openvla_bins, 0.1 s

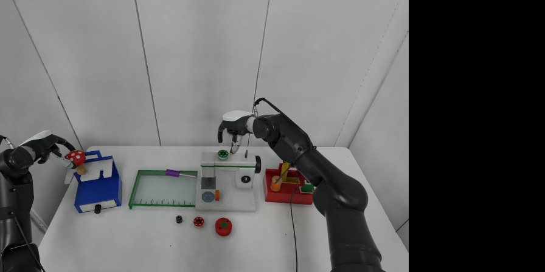R 75 34 866, -42 82 38, -53 -56 63, 52, tips -62 115 175, -56 191 167, -41 122 106, -59 127 97, -85 124 93. L -414 69 798, 46 53 71, -37 -62 70, 59, tips -4 113 189, -5 192 181, 5 124 115, 24 130 113, 45 130 116. Camera 828, -1 -74 -67

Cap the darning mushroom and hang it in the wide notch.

128 128 128 128 128 128 154 128 128 128 128 128 128 128 128 128 128 128 128 128 128 128 125 128 129 128 128 128 35 128 128 128 128 128 128 128 128 128 128 128 128 128 128 128
